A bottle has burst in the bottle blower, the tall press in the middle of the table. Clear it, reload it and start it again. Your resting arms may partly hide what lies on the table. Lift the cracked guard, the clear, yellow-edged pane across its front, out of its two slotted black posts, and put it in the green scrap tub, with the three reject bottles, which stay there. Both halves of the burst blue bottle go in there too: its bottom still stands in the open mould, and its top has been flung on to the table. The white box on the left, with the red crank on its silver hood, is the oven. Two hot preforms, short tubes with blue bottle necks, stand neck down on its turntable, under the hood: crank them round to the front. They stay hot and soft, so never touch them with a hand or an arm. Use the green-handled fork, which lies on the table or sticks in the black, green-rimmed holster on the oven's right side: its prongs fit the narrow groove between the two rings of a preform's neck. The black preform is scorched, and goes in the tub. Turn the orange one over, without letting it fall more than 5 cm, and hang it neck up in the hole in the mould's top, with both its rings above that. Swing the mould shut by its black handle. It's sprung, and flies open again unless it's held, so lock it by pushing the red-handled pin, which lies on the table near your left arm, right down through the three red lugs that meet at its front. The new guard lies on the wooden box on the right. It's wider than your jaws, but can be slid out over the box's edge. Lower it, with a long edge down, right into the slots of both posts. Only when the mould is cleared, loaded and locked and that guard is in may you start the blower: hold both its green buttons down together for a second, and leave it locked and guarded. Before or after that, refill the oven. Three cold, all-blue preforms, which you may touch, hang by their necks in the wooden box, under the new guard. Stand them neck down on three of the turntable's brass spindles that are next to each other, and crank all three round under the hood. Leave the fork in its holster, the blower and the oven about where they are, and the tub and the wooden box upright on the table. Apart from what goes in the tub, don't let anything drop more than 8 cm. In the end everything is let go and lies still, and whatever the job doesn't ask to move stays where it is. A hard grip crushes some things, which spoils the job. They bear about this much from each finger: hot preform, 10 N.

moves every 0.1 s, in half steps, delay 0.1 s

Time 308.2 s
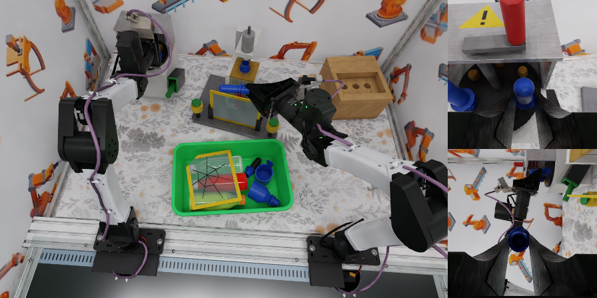C562 R520643373438502578500600498025 L445663432512520597599500488022

R501492498
R501492498
R501494498
R501494498
R501494498
R501494498
R501496498
